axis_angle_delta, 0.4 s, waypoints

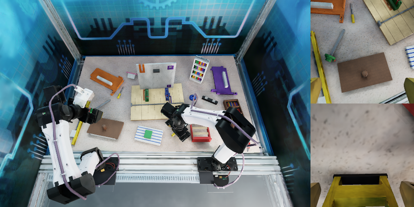R 171 -106 25, 0 1 -100, -77 -64 -1, 85. L 200 305 253, 52 -24 -82, -42 -91 0, 91. Camera -152 -7 942, 48 2 -88, 0 -100 -2

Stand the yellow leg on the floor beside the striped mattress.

right position: 0.0 -0.1 0.0; rotation: -0.31 0.95 0.01 0.4; gripper: 4.3
left position: 0.0 0.0 0.0; gripper: 9.2
